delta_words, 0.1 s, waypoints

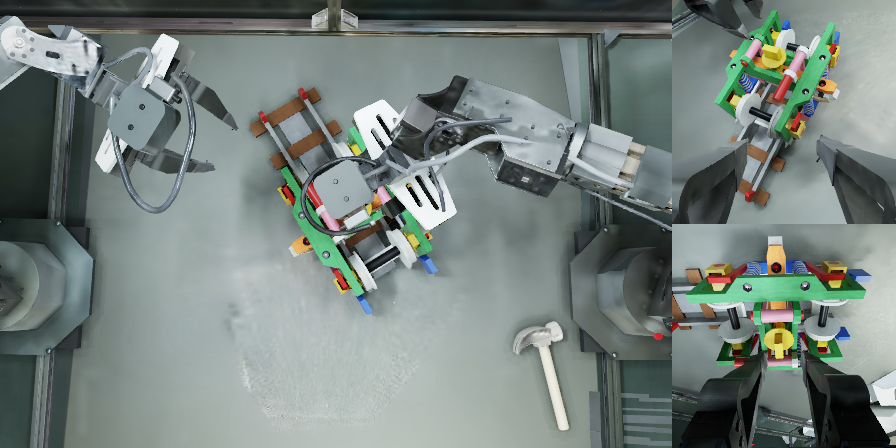R 60 662 121, -26 95 -18, 51 -3 -86, 30. L -134 605 170, 67 71 -24, -51 20 -84, 45. Camera 845, 1 99 13, 100 -1 0

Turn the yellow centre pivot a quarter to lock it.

R left 13 down 2 near 2 tipaway 3 tipright 2 close 1 L left 12 up 1 away 5 ccw 3 open 1
